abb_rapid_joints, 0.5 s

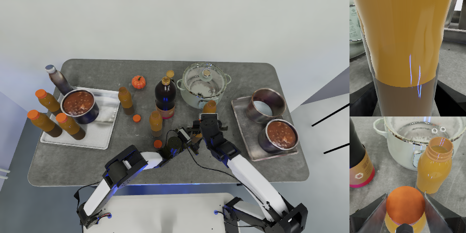R joints 30 73 58 -24 22 19, 362 -177 201, 79 3 -62, 1 -100 -2, 41. L joints -53 134 69 53 1 2, 360 -177 50, 58 -79 -22, -81 -59 -1, 58. Camera 6 0 949, 45 -6 -89, -3 -100 5
T_ROB_R: MoveAbsJ [29.9,72.9,58.1,-24.4,22.0,18.5], vmax, fine, tool0;
T_ROB_R: g_MoveTo 41.2;
T_ROB_L: MoveAbsJ [-52.9,133.6,68.9,52.9,0.5,2.3], vmax, fine, tool0;
T_ROB_L: g_MoveTo 58.3;

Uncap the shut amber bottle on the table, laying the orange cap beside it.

T_ROB_R: MoveAbsJ [8.6,75.2,60.7,-27.4,-27.3,-24.4], vmax, fine, tool0;
T_ROB_R: g_MoveTo 0.0;
T_ROB_L: MoveAbsJ [-52.8,133.8,68.9,52.9,0.6,1.7], vmax, fine, tool0;
T_ROB_L: g_MoveTo 16.8;
